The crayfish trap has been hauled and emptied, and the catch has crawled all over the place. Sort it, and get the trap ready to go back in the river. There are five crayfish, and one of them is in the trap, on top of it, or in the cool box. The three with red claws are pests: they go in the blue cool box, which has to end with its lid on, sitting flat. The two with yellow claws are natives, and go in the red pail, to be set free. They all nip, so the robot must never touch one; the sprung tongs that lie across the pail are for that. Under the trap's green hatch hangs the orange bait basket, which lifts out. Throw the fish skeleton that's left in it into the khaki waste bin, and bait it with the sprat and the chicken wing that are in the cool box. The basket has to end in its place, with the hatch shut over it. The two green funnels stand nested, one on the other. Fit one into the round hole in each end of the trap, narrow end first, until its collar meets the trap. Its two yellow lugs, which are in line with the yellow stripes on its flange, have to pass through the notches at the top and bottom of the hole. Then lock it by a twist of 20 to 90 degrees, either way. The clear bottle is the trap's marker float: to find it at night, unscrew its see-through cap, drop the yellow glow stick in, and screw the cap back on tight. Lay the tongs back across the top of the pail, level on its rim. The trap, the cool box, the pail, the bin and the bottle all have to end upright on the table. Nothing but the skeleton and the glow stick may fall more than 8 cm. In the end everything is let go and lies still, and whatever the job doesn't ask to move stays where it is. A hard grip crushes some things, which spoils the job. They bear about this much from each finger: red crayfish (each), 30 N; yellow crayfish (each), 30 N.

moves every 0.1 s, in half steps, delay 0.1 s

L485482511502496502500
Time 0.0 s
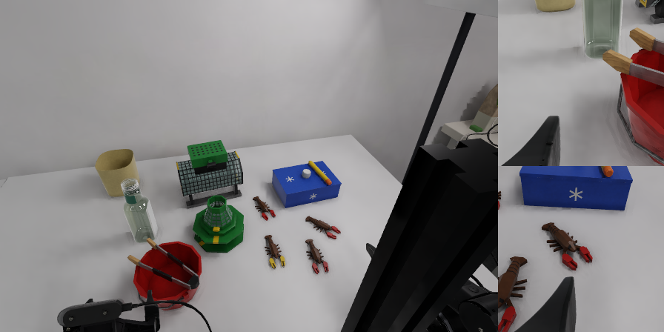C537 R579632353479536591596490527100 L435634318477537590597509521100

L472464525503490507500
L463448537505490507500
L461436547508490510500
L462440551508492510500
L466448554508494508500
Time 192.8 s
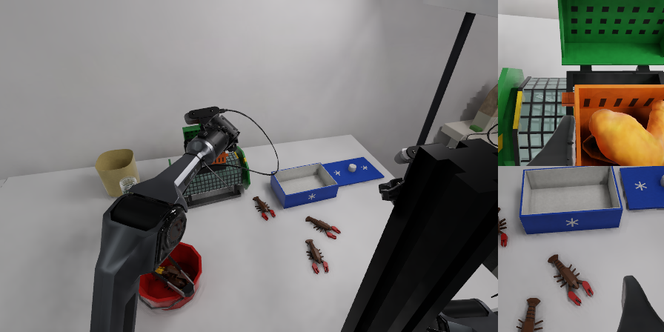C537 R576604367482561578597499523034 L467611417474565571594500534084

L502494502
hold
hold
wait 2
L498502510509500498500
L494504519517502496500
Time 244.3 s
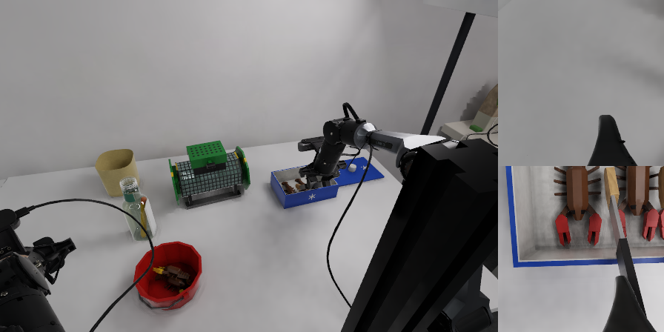C537 R549641412494597525596499529043 L404603318445561557572499569044

hold
R502468498
R502438498
R483412484511492506500
R465402472522486511500
R418438455526468514500
R380478443524456511500
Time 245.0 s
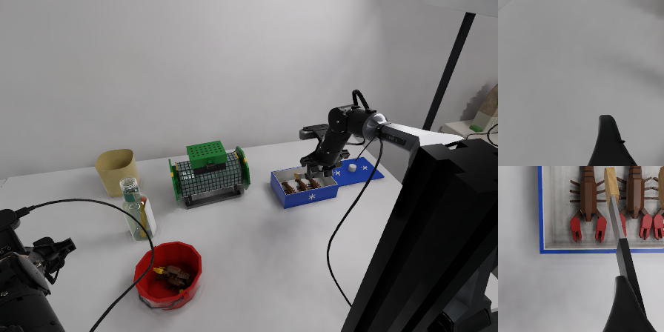C537 R546628409489594531594500533043 L404603318445561557572499569044

R360506430522448511500
R358512421520446511500
R364508413522446513500
R369502406523446515500
R375500399523448517500
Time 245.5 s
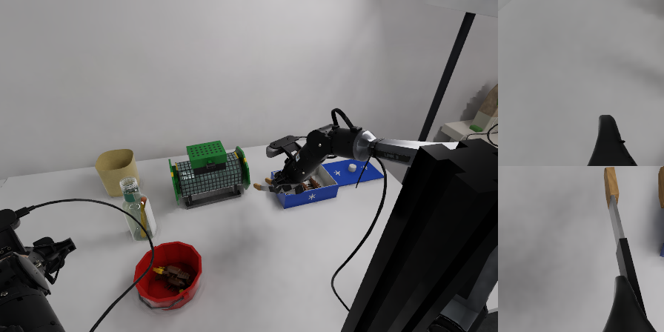C537 R518628393468587536576501565043 L404603318445561557572499569044

R377498397523450517500
R372498402520454521500
R365498409519458525500
R359500416517464526500
R358510417513468525500
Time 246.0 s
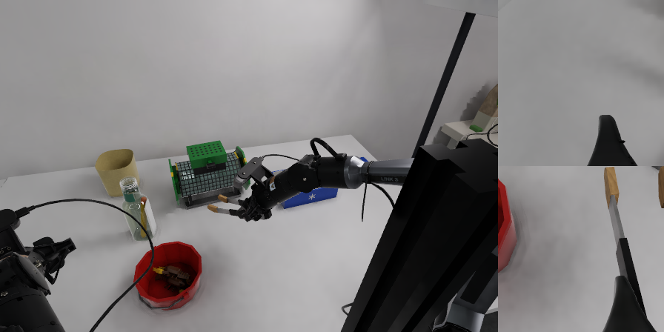C537 R491628371444576533550500586043 L404603318445561557572499569044

R363516414511472525500
R364512411510472527500
R378506414510476527500
R393504417511480523500
R420504435510486519500
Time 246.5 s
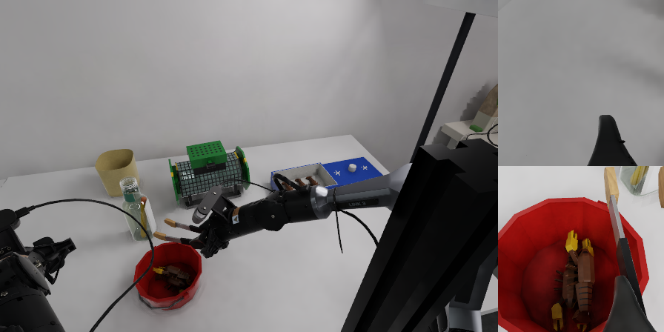C537 R465631352426563524532502595043 L404603318445561557572499569044

R437504449509490514500
R454516465506494510500
R462530475507496508500
R476546489505498505500
R484556497
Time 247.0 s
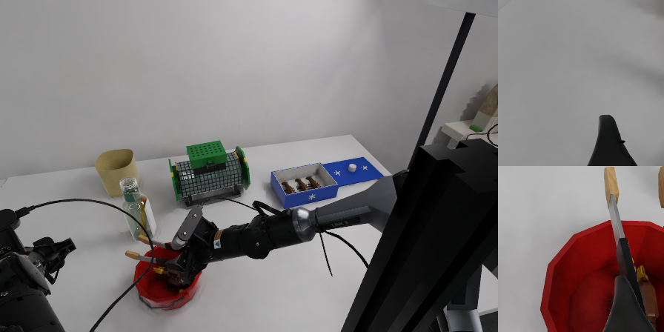C537 R455633342420556521526500597043 L404603318445561557572499569044

R492554500
R496552501
R496536499
R496522499
R496512501500498500519
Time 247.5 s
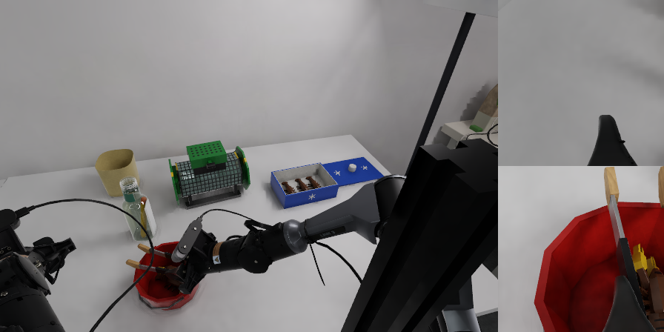C537 R454641342419554522526500597043 L404603318445561557572499569044

R498512500500498500519
R498512502500498498510
R498512502
R500514502
R500508502
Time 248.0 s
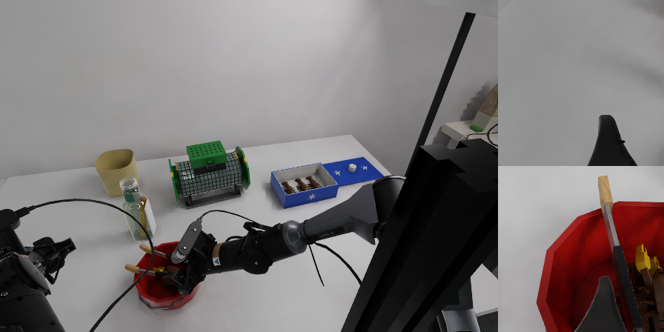C537 R454642341419554521525500597061 L404603318445561557572499569044

hold
hold
hold
hold
hold
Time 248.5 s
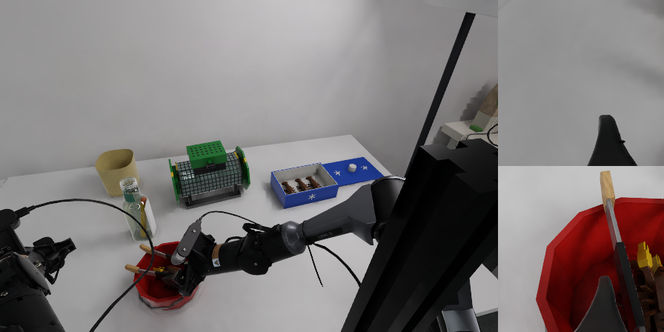C537 R453642341419554521525499597061 L404603318445561557572499569044

hold
hold
R502472500
R502442500
R503426503
R503418505
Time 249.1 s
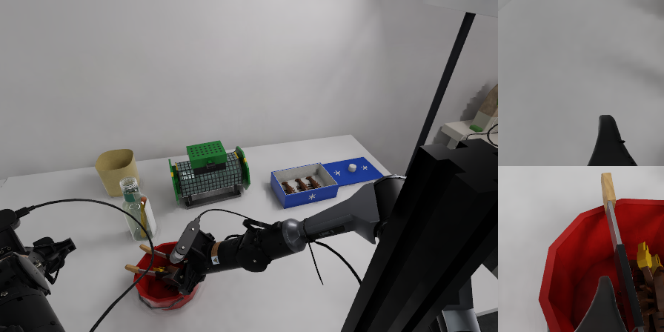C537 R454640341420556520524499597061 L404603318445561557572499569044

R505436507
R508452508502502500500
R513462515502504498500
R518464522504506499500
R531468544504506499500
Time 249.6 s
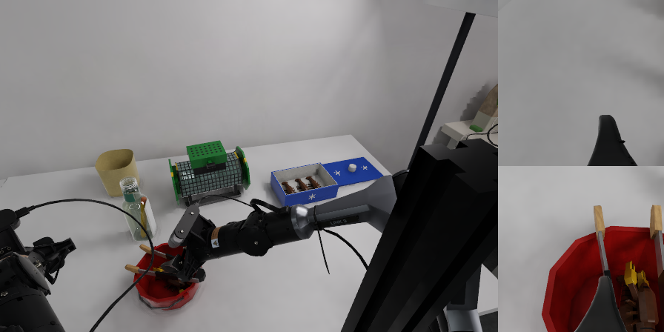C537 R455631343420557520524499597061 L404603318445561557572499569044

R525474536504506501500
R518484522
R511492505
R508494500
R506492499
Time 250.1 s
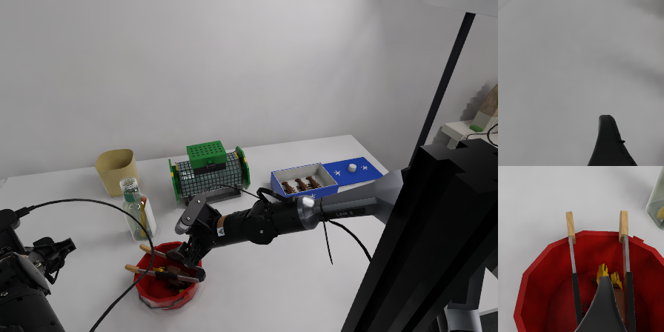C537 R457628348421556524527498596061 L404603318445561557572499569044

R506492499
R504494499
R504496499
hold
hold
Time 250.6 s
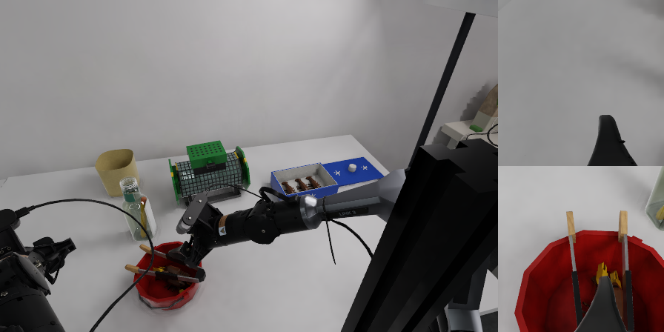C537 R458627348421556524527497596061 L404603318445561557572499569044

hold
R540498552508512492495
R567498586511518486495
R572498592514524485500
R586500595515526481500
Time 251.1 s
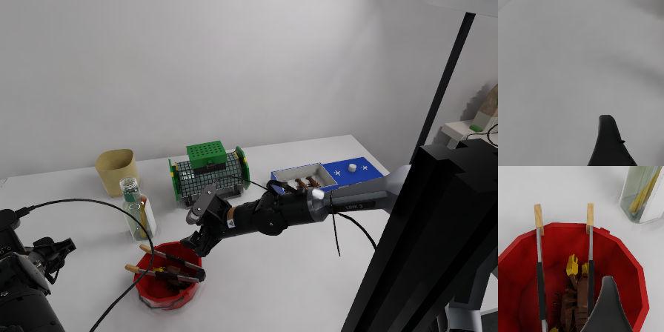C537 R465627356424558530532494594057 L404603318445561557572499569044

R603502599515526479500
R627502604514528474494
R637504602510528474494
R640508597506528473494
R641512595502528472500
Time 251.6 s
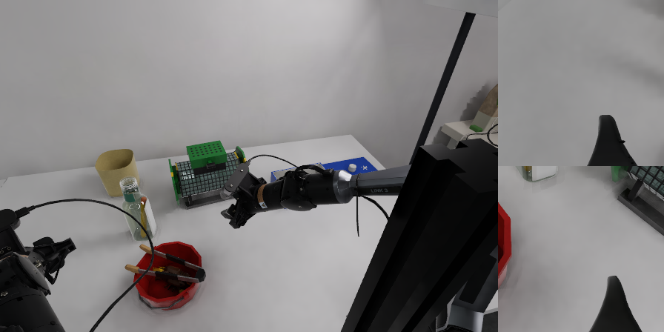C537 R488626377441565548547479586051 L404603318445561557572499569044

R633518601497534479500
R628522608492536482500
R623526611488538487500
R621528613486538489500
R621532609485540493500
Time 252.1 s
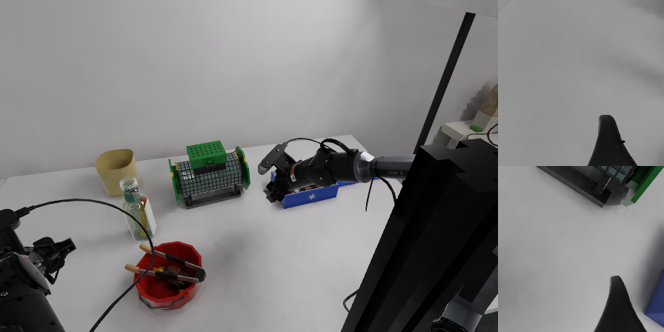C537 R516628399464573558564474572049 L404603318445561557572499569044

R625534603483540494500
R633534595482538496500
R636534589482536498500
R642534579481536502500
R644532573483536504500
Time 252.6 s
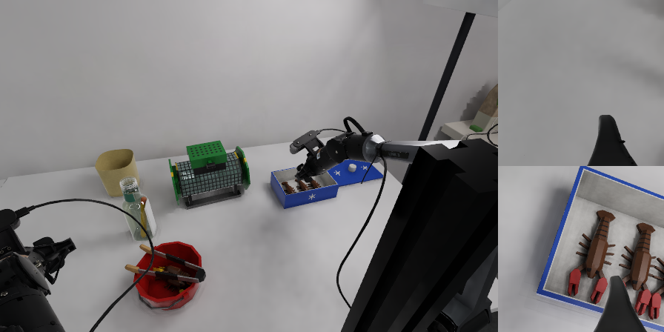C537 R544633419482579558582479554049 L404603318445561557572499569044

R643532575482534506500
R640530578484530509500
R634532587483526511500
R629534592485522513500
R612534584487516513500
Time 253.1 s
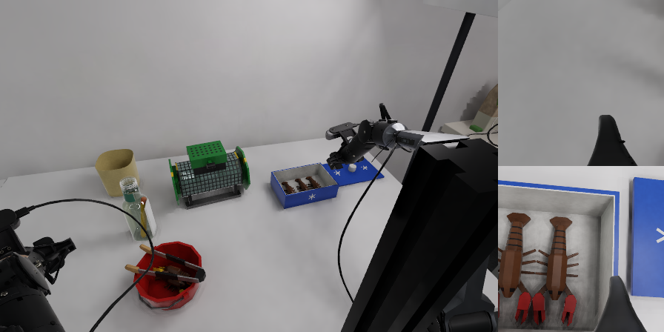C537 R574638436491584553593489534049 L404603318445561557572499569044

R601534571489510514500
R575530549492506510500
R554526534494504509500
R527518518495502505500
R508514508
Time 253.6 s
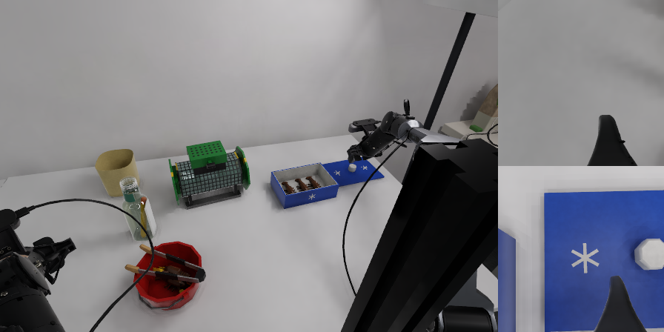C537 R592642448488586550596497527049 L404603318445561557572499569044

R499510504
R498510502
R498510502
R498512502
R498510502
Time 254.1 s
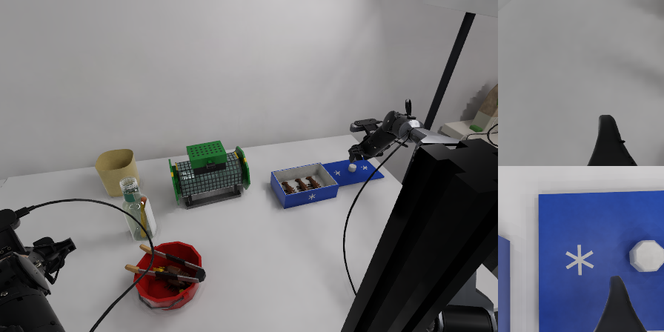C537 R593643448488586549596498527049 L404603318445561557572499569044

R498506502
hold
hold
hold
R499524512
R500548527
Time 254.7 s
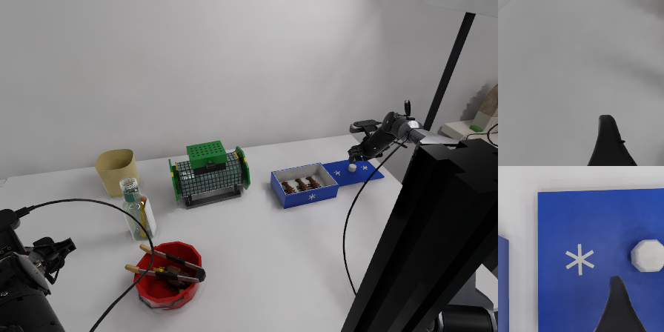C537 R593644449488587548596499527049 L404603318445561557572499569044

R501562533
R502562537
R502550535
R503540533
R501520525
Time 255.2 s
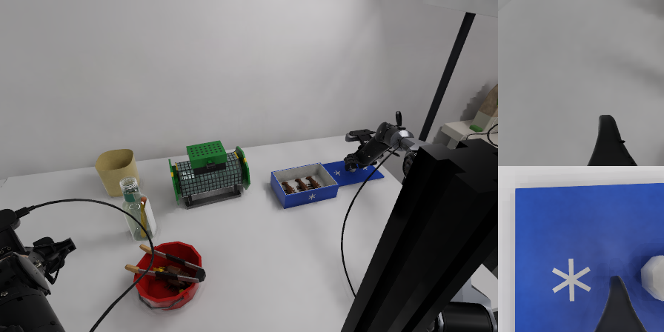C537 R593656454487588546596500527049 L404603318445561557572499569044

R500506516
R500496510
R500494508
R498494508504498499494
R499494506504498499494
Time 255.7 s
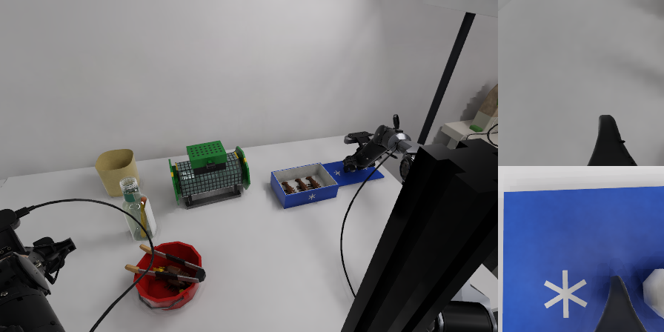C537 R593659455487588546596500527047 L404603318445561557572499569044

R499496506504500499488
R501498504502500500488
R500498500500500500488
R500500498500500500488
R500500498500500500488
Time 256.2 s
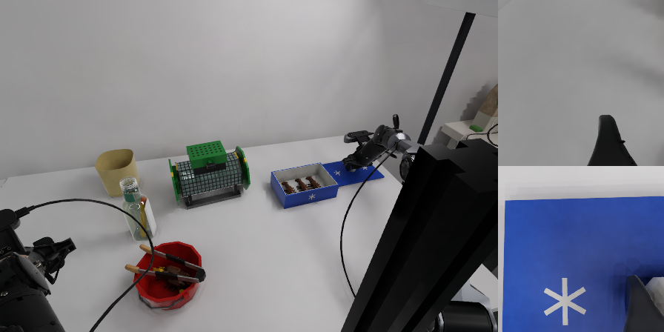C537 R593658456487587548596499528028 L404603318445561557572499569044

R500500498500500500488
R500500498500500500494
R500500498500500500494
R500500498500500500494
R500500498500500500504
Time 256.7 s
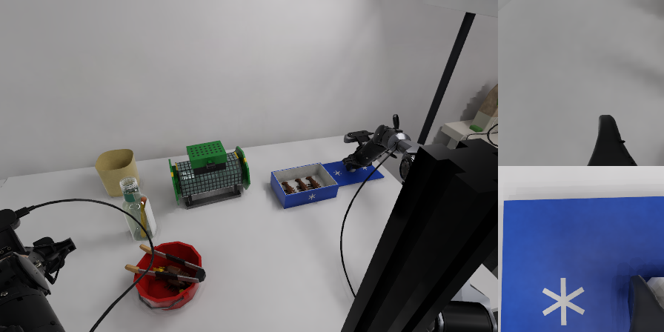C537 R593658456487587548596499528026 L404603318445561557572499569044

hold
hold
R500476498
R501450496
R499418494
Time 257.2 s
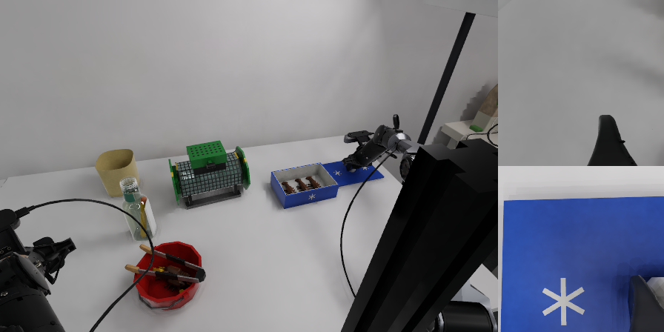C537 R593658456487587548596499528026 L404603318445561557572499569044

R498390498500500500500
R477378474490504498500
R456382447478508497500
R415418440482508496500
R383450447493508496500
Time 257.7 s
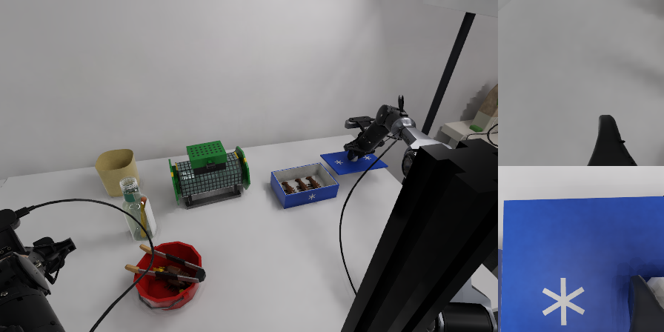C537 R589641451487591540596502527026 L404603318445561557572499569044

R362476457505504497500
R361488461511504496500
R370488459517500498500
R380484457520500500500
R398480461522498503500
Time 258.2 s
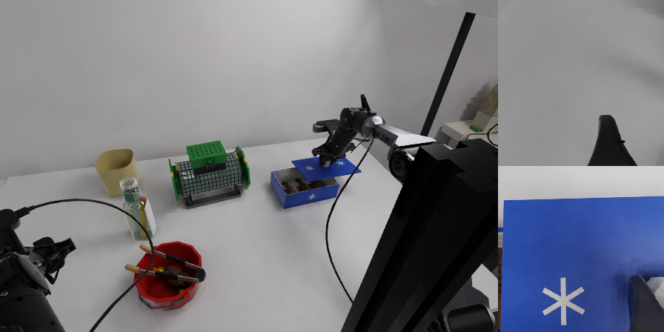C537 R560640438489591539596500527026 L404603318445561557572499569044

R414478465520498504500
R438478476518498504500
R455478482514500503500
R477478495512500503500
R491478504510502502500
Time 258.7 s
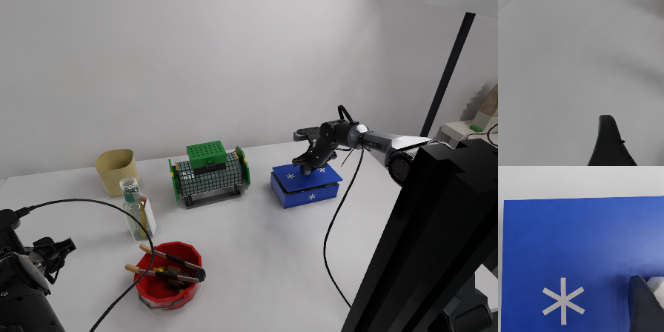C537 R544641430486588545595500530026 L404603318445561557572499569044

R498476510508502502500
R499478512508502500500
R500476510508502500500
R500478510508502500500
R500480510506500501500
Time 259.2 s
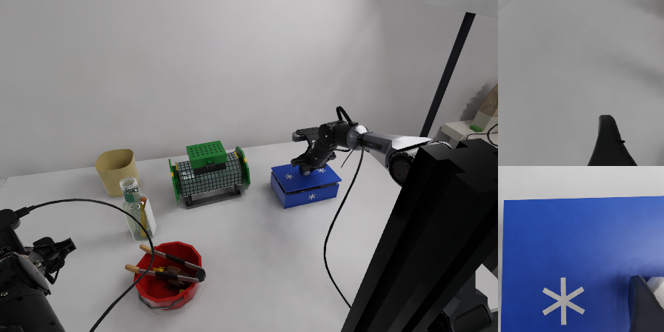C537 R544640429486588546596499529026 L404603318445561557572499569044

R498486508
R499490506
R499494504
R500496502
hold
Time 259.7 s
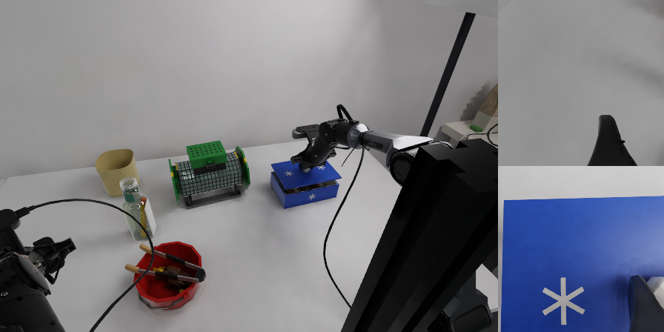C537 R543638431486586548596499529026 L404603318445561557572499569044

hold
hold
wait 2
R502520502
R503536505
R501546504
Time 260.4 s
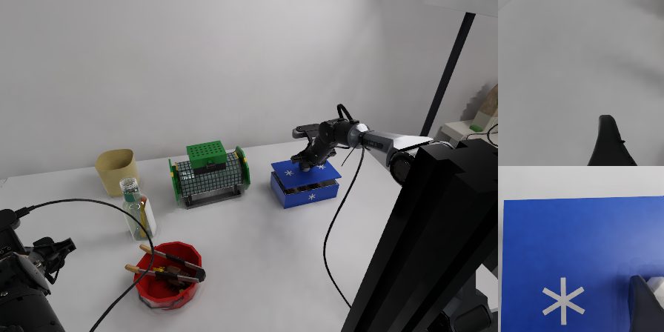C537 R544638431486586549596499530026 L404603318445561557572499569044

R502556500
R503550497
R501538496
R500526498
R500524498
